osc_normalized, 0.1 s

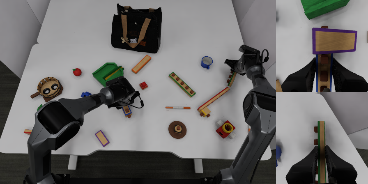R 532 -485 58, 43 -25 -87, -49 -87 1, 16. L 338 67 43, 17 9 -98, 44 -90 0, 31. Camera -3 -9 848, 44 1 -90, 3 -100 0

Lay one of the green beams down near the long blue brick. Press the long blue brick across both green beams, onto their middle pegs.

[-0.043, 0.054, 0.031, 0.010, -0.004, 0.047, 1.00, -0.019, 0.073, 0.029, 0.002, 0.001, 0.003, 1.00]
